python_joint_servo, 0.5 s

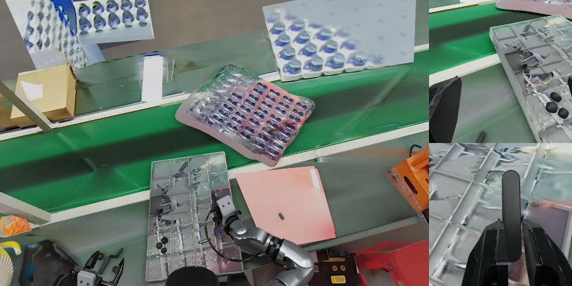R joints -42 -53 52 -21 81 21 -36, 325 -59 110, 73 39 -57, 42 -90 -8, 13. L joints 17 18 76 -40 -21 47 -79, 161 288 199, 91 -32 -27, -32 -95 4, 80. Camera 63 -43 1138, 45 -2 -90, -7 -100 -1
right.servo_j([-0.737, -0.917, 0.901, -0.369, 1.408, 0.369, -0.625])
right.gripper.move(0.013)
left.servo_j([0.290, 0.319, 1.326, -0.700, -0.368, 0.820, -1.377])
left.gripper.move(0.080)

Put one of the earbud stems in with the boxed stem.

right.servo_j([-1.100, -0.831, 1.200, -0.351, 1.214, 0.770, -0.118])
right.gripper.move(0.000)
